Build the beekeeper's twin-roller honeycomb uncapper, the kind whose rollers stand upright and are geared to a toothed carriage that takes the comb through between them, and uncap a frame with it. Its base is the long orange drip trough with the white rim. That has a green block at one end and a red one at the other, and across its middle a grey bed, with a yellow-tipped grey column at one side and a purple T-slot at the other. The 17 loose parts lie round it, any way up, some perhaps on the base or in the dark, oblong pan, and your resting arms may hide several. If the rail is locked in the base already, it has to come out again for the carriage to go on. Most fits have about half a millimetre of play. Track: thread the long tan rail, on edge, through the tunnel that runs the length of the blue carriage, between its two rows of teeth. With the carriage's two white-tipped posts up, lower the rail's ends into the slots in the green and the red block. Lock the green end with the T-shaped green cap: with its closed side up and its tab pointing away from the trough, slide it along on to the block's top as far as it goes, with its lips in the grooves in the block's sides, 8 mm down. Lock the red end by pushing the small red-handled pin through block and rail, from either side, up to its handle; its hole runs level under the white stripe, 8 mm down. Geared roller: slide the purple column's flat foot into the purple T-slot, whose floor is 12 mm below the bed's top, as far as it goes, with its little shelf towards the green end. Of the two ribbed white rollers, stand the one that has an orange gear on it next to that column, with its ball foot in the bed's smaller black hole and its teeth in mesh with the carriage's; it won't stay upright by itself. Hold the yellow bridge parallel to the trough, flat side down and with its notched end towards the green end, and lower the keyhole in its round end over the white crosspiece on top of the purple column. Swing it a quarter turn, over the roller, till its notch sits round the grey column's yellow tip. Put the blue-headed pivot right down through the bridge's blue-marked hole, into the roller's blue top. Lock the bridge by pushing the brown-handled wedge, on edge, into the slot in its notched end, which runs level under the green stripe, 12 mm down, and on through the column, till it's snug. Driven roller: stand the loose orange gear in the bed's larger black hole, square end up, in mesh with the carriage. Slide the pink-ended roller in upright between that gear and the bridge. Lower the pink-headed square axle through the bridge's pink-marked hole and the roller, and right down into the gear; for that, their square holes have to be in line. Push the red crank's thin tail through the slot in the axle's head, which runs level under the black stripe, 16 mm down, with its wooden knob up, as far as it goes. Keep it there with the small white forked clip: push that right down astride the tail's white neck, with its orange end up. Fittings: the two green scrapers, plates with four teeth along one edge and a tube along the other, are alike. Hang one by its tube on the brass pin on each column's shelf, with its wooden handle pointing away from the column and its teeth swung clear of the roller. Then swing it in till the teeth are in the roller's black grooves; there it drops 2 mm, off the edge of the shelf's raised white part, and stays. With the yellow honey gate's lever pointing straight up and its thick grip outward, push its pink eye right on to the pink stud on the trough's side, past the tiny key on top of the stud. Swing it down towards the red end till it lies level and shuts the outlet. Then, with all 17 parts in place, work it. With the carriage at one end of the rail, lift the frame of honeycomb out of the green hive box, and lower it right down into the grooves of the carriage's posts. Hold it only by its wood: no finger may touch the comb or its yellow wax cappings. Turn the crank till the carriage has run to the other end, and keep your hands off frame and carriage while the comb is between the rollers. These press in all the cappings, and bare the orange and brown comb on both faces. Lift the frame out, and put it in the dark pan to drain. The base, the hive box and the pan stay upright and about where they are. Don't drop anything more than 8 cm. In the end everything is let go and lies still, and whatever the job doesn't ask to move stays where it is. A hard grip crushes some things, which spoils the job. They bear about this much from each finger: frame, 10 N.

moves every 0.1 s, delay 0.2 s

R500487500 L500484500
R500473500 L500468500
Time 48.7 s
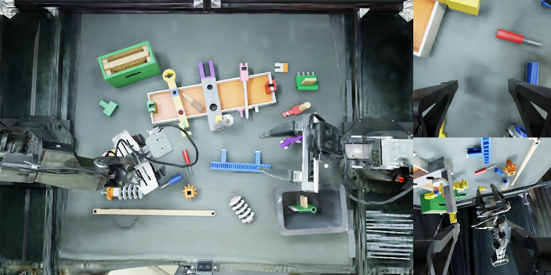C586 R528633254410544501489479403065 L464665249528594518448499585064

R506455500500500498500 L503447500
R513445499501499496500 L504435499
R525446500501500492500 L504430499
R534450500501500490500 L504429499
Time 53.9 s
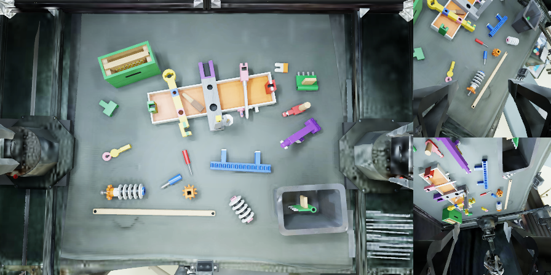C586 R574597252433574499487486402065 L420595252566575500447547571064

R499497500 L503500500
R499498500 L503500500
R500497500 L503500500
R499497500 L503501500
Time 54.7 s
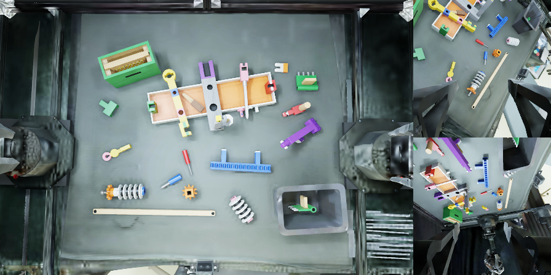C586 R574596252432574499486486402065 L420595252566575500447547571064

L503500500
L503501501
L503501500
L503501500
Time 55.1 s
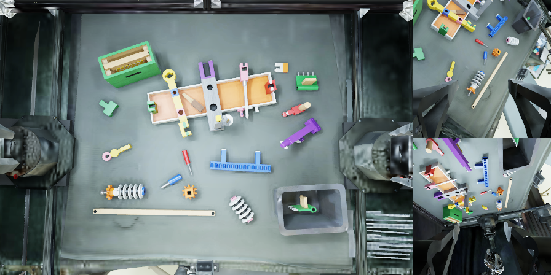C586 R574596252432573499486486402065 L420595252566575500447547571064

L503501500
L503501500
L503501500
L503500499
L503500499
L506508510500495503500
L509516521501490506500
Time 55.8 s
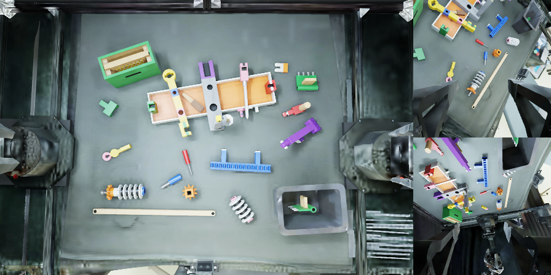C586 R573596252432574499486486402065 L420595252566575500447547571064

L512523533501484509500
L514525534501485510500
L511520525501489508500
L510520526503489508493
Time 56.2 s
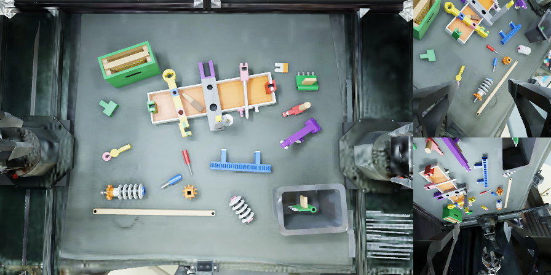C586 R573596252432574499486486402065 L423601261560579511434542562064

L511522529504488508493
L510519525504490507500
L509520527505490507489
L510521531507488507490
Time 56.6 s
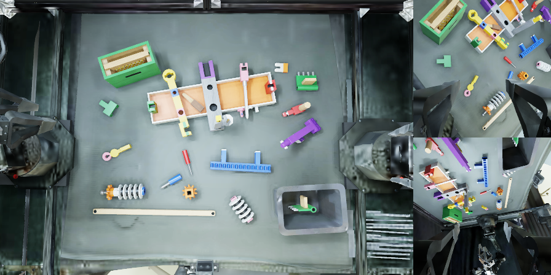C586 R573596252432574499486486402065 L426608270551583522422534553058

L509519527506490506495
L511519528509491506489
L513521531511491506489
L513518526510493505494
